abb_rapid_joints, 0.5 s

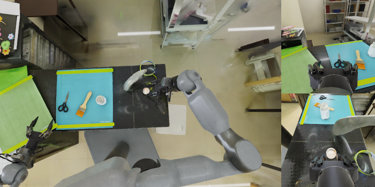R joints 54 -18 -101 106 26 -10 -66, 321 -364 67, 17 53 -83, 95 -31 0, 37. L joints 130 -8 -53 -126 -57 -5 -9, 387 216 100, 75 -48 -45, -54 -84 1, 83. Camera 201 -270 1088, 12 -5 -99, -38 -92 0
T_ROB_R: MoveAbsJ [53.7,-17.9,-100.6,105.6,26.1,-10.2,-66.3], vmax, fine, tool0;
T_ROB_R: g_MoveTo 36.6;
T_ROB_L: MoveAbsJ [129.6,-7.5,-52.8,-126.5,-57.2,-5.2,-9.0], vmax, fine, tool0;
T_ROB_L: g_MoveTo 82.7;

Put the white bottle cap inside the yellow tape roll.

T_ROB_R: MoveAbsJ [56.0,-8.4,-104.6,96.1,33.1,-9.0,-63.2], vmax, fine, tool0;
T_ROB_R: g_MoveTo 19.6;
T_ROB_L: g_MoveTo 83.3;
